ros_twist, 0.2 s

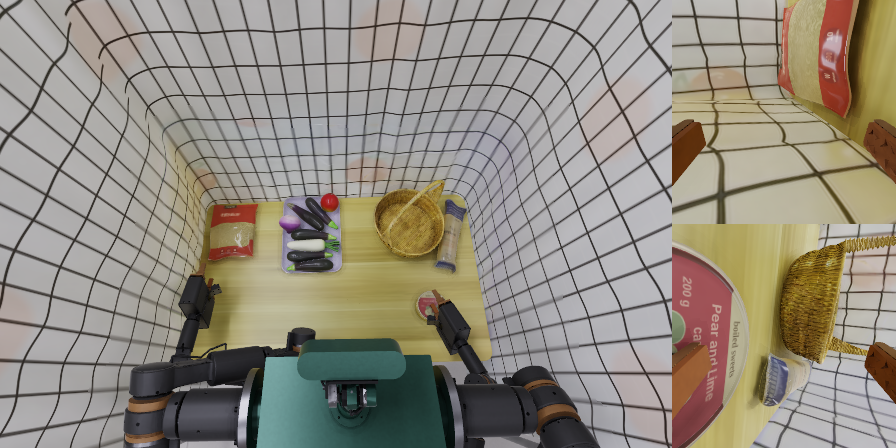R 277 -286 85, 88 28 -38, 36 12 92, 71. L 361 430 132, 94 2 -35, -35 0 -94, 72. Camera 68 19 1155, 41 0 -91, -1 -100 -1

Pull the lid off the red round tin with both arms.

right_twist: {linear: {x: 0.031, y: 0.048, z: 0.001}, angular: {x: 0.04, y: -0.03, z: 0.23}}
right_gripper: {position: 0.072}
left_twist: {linear: {x: 0.000, y: 0.000, z: 0.000}, angular: {x: 0.00, y: 0.00, z: 0.00}}
left_gripper: {position: 0.072}
